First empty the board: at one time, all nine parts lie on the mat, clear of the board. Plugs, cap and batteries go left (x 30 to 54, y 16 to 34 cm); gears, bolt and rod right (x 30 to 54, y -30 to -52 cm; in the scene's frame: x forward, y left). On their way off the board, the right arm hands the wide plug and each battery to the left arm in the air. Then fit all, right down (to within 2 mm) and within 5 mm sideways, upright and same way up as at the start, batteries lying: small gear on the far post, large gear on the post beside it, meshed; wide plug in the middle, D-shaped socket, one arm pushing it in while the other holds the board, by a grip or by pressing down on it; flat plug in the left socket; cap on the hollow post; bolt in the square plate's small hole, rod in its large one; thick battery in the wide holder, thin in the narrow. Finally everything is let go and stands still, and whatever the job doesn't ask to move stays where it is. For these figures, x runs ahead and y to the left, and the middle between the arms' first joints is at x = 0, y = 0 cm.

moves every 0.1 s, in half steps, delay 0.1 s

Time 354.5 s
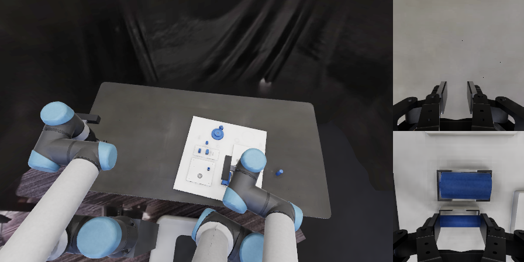C564 R549728302500600500522500598046 L403706328501600500600499491025

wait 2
R500502500
hold
R500504500
hold
R500504500
R500504500
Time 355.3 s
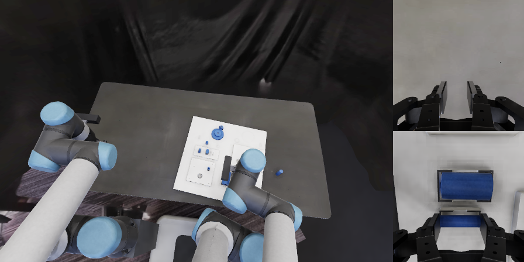C564 R549729302500600500522500598046 L403706328501600500600499491025

R500504500
R500504500
hold
hold
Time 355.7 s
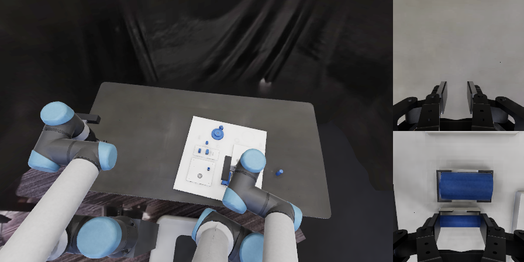C564 R549729302500600500522500598046 L403706328501600500600499491025

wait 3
R500502498500502502490
R500502498
R500504500
hold
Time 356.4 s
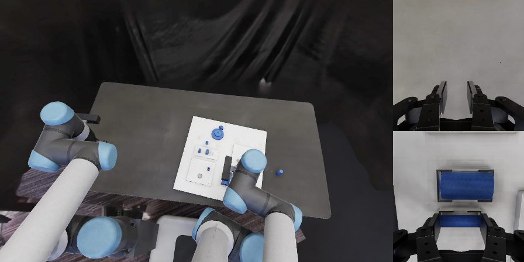C564 R549730302499600500523500597046 L403706328501600500600499491025

hold
R498500500
R498502500
hold
R500502500
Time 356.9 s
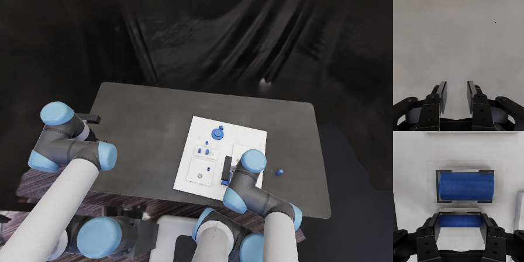C564 R549730302499600500523500597046 L403706328501600500600499491025

R500502500
hold
R500502500
R500502500
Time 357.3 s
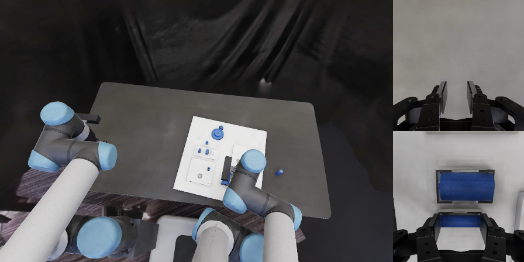C564 R549730302499600500523500597046 L403706328501600500600499491025

R500504500
R500504500
R498504500498500502490
hold
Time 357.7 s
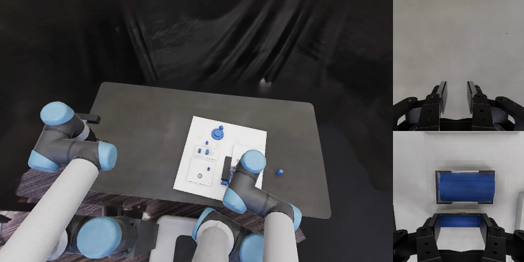C564 R549731302499600500523501597046 L403706328501600500600499491025

R500502500
R500502500
R500504500
hold
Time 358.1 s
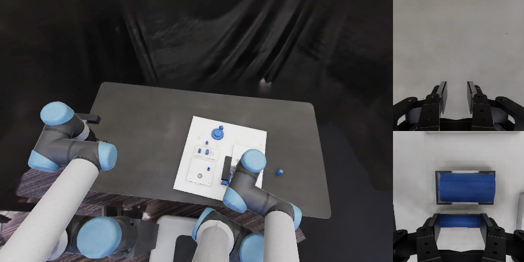C564 R549731302499600499523501597046 L403706328501600500600499491025

hold
hold
R500500500
hold
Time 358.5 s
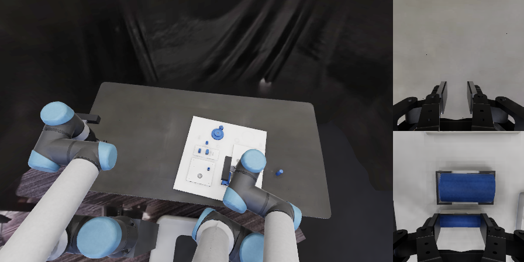C564 R549731302499600499523501597046 L403706328501600500600499491025

hold
R500500500500500500514
R500500500500500500513
R500498500500500500513
R500498500500500500508
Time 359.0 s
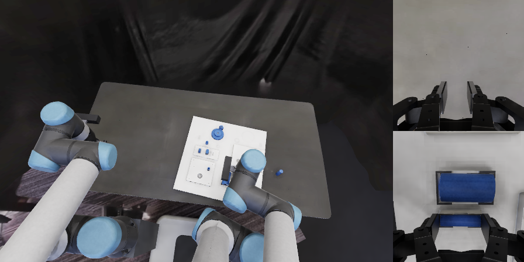C564 R549731302499600499523501597054 L403706328501600500600499491025

R500488500
R502478502
R502470502
R501470504
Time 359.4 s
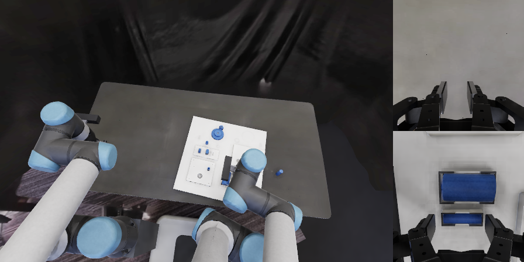C564 R548729301498600498523502597058 L403706328501600500600499491025

R501480504
R503488505
R504496503
R502496502
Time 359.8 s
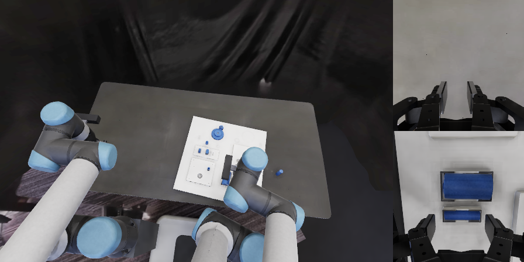C564 R548727301498600498523502597058 L403706328501600500600499491025

R501496504
R502496502
R502496502
R502496502
R502498502
R502498502
R509496508500506500500
R527492518500520500500
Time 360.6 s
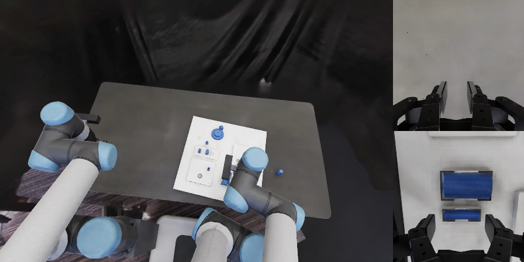C564 R549726301498600499523502597058 L403706328501600500600499491025

R555488529500540498500
R584484541502560498500
R609480546500576498500
R628480545500586498500
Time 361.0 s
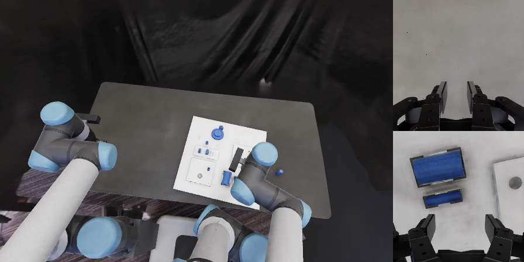C564 R559725306499600499548502588058 L403706328501600500600499491025

R641482538500592498500
R646486527501590496500
R642488516500586498500
R625490508500574498500
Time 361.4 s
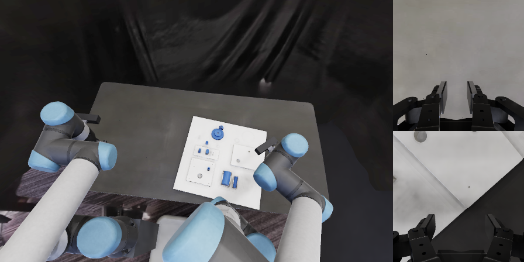C564 R583722312499600499587501549058 L403706328501600500600499491025

R602492502502558498500
R567494501502536498500
R533496500500516498500
R512498502
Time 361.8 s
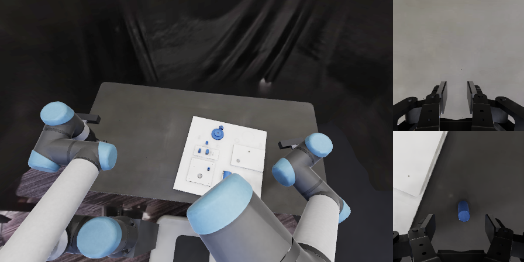C564 R599722312500600500598501518058 L403706328501600500600499491025

R504498503
R504496503
R504496503
R504496503
R504496503
R504496503
R504496503
R504496503
R502498502
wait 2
R500510500502500500473
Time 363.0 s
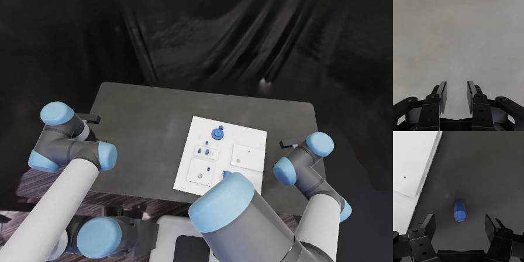C564 R600721312500600500599500517058 L403706328501600500600499491025

R500520500502500500473
R500528500500500500474
R498526500498500500490
R498520500
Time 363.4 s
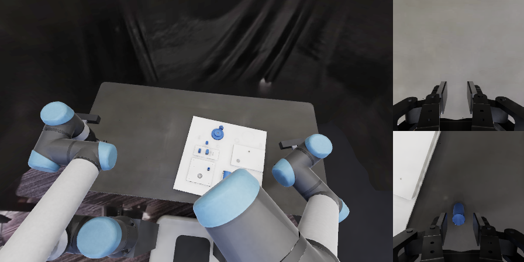C564 R600724313501600500599499517031 L403706328501600500600499491025

R496518497
R496520497
R496522497
R496518497
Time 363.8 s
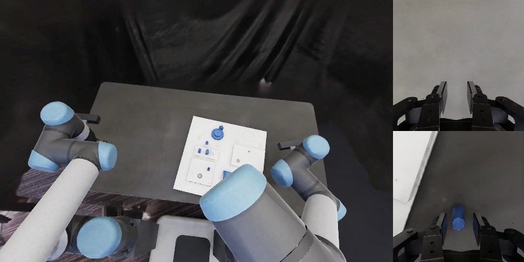C564 R600727313501600500599499517031 L403706328501600500600499491025

R496512497
R496508497500500502469
R496506497500500502469
R496502497500500502470
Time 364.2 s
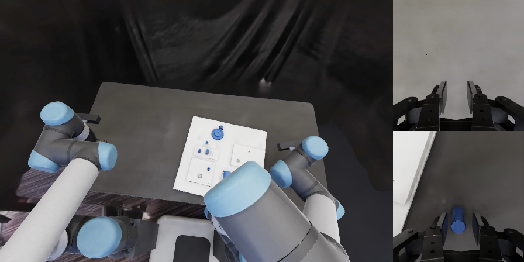C564 R600729313501600500599499517023 L403706328501600500600499491025

R496500497500500502485
R498476498500500502485
R498454498500500500485
R500458500
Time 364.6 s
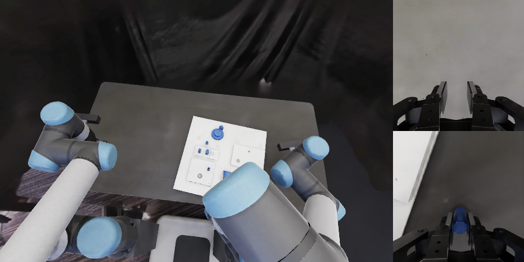C564 R600727312499600500599501517015 L403706328501600500600499491025

R500482500
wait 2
R493498505
R471496515
R437494530
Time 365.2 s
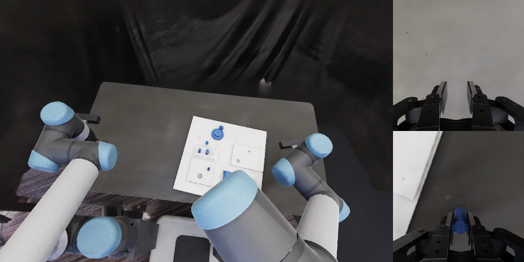C564 R599723313500600500599500517015 L403706328501600500600499491025

R400492542
R367490545
R341488540500498500490
R321488528
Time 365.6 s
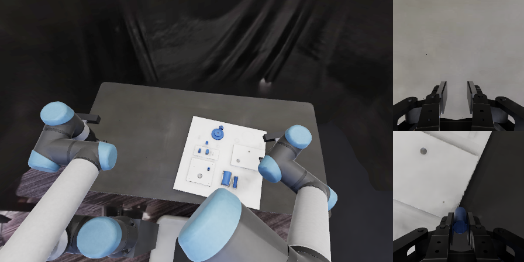C564 R581721320500600500599500517015 L403706328501600500600499491025

R309488509500496500490
R302488490
R306488470
R317490454500498502490
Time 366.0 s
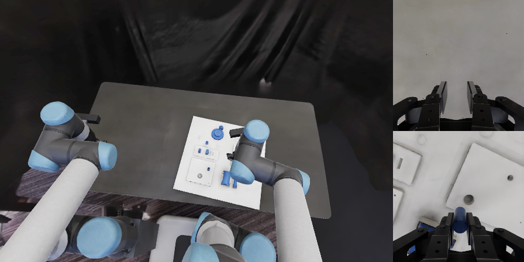C564 R547719322500600501598500519015 L403706328501600500600499491025

R336490441
R360492436
R388494437498498500490
R419498447
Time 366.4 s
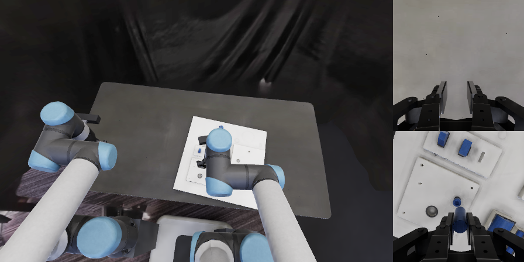C564 R518716313499600501598501520015 L403706328501600500600499491025

R450500464
R477500481
R496500491
R501502496
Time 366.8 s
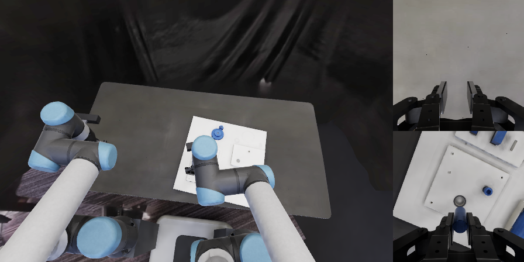C564 R510716307499600500598501520015 L403706328501600500600499491025

R501502496
R501502496
R501502496
R501502496
R501504496
R501504496
R501502496
R501502496
hold
R500518502
R498546510
R498558512
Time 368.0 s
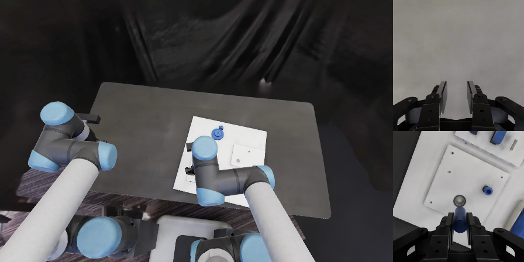C564 R510717308499600500598501520015 L403706328501600500600499491025

R497538506
R498514498
R499502496
hold
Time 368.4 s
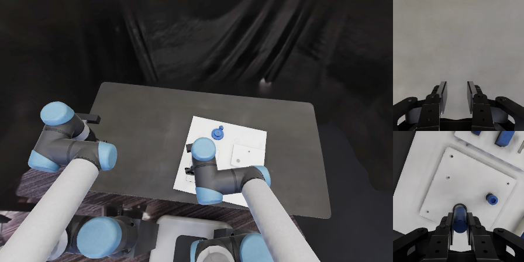C564 R509723309499600500598501520015 L403706328501600500600499491025

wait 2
R500502498
R500504498
R500504500
R500504500
R500504498
R500504498
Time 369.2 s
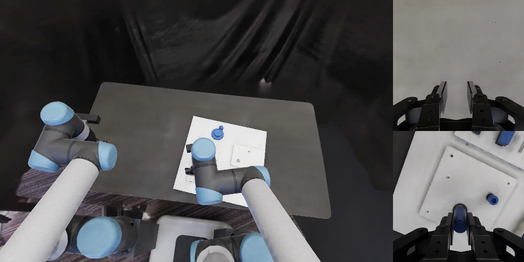C564 R509724309499600500598501520015 L403706328501600500600499491025

R500506498
R500506500
R500504498
hold
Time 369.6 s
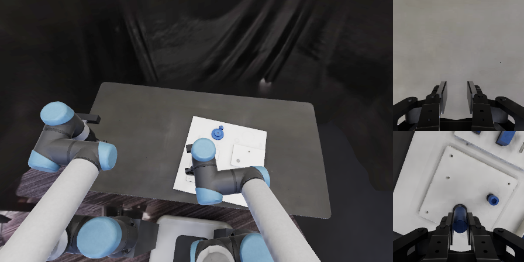C564 R509724309499600500598501520015 L403706328501600500600499491025

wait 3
R500502500502500502490
R500504500
hold
hold
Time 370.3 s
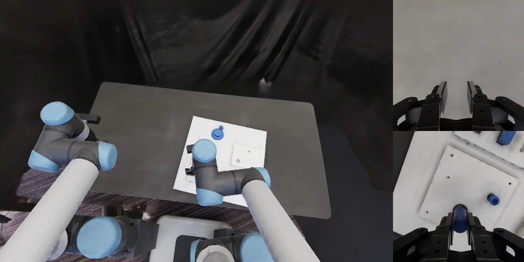C564 R509725309499600501598501520015 L403706328501600500600499491025

R500502500
hold
R500504500
hold
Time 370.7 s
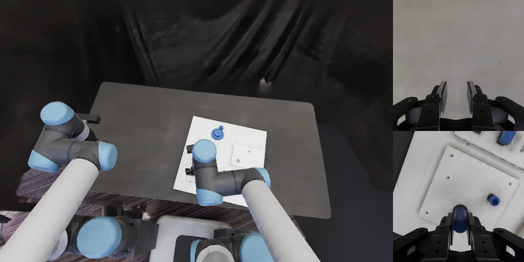C564 R509725309499600501598501520015 L403706328501600500600499491025

hold
R500502500
R500504500
R500504500
R500506500
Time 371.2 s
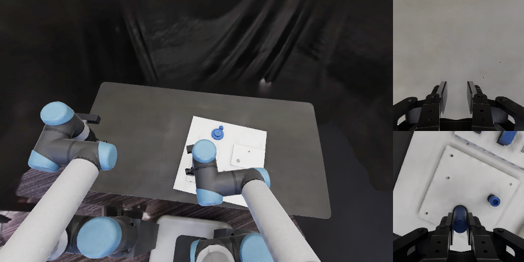C564 R509725309499600501598501520015 L403706328501600500600499491025

R500506500
R500506500
hold
R500504500
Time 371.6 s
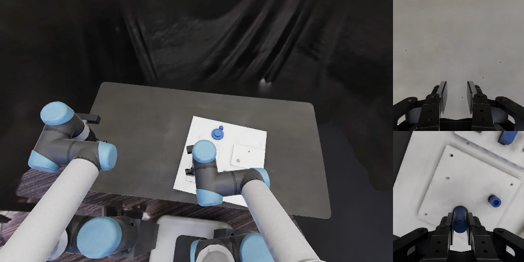C564 R509726309499600501598501520015 L403706328501600500600499491025

hold
R500504500
hold
R500504500
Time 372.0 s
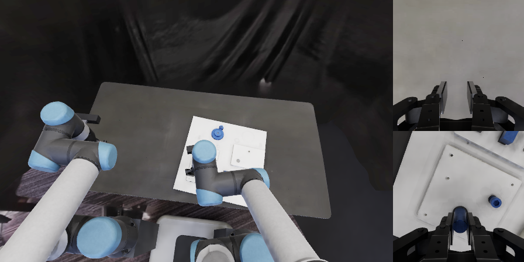C564 R509727309499600501598501520015 L403706328501600500600499491025

hold
hold
R500500500
hold
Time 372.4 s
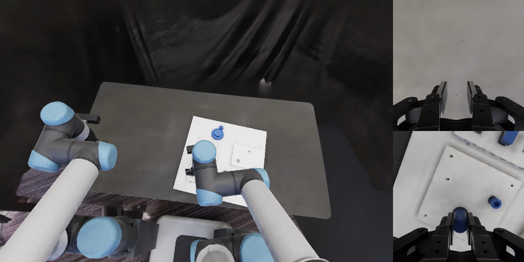C564 R509727309498600501598501520015 L403706328501600500600499491025

hold
hold
R500500500500500500514
R500500500500500500512
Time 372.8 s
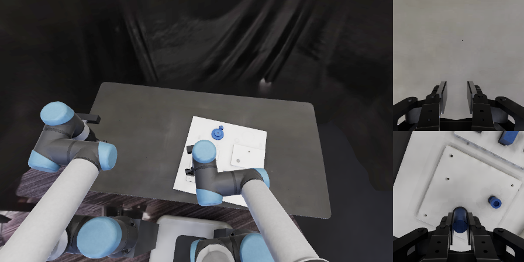C564 R509727309498600501598501520015 L403706328501600500600499491025

R500500500500500500512
R500500500500500500505
R500484500
R500470500
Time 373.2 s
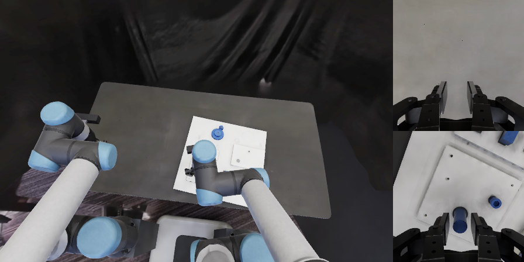C564 R509727309499600501598501520027 L403706328501600500600499491025

R500458502502500500540
R499460504502500500540
R499474504502500500540
R499486504500500500540
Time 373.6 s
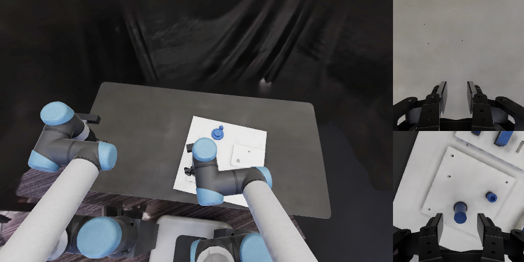C564 R509721308498600501598501520047 L403706328501600500600499491025

R499496504502500500532
R499496504502500500520
R499496504502500500508
R500496502
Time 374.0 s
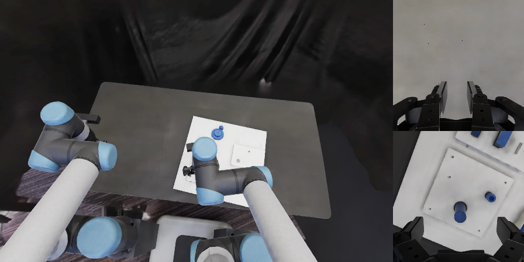C564 R509720309498600501598501520084 L403706328501600500600499491025

hold
R500496502
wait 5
R505488515500504500500
R519458547500512500500
R542416588498526500500
R565376615498536500500
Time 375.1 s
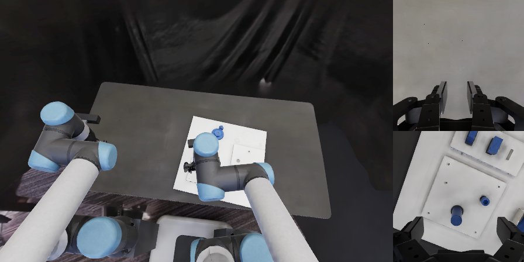C564 R511715313498600501599501516084 L403706328501600500600499491025

R586350623498544498500
R598338611498544498500
R599342589498542498500
R586368562498534500500
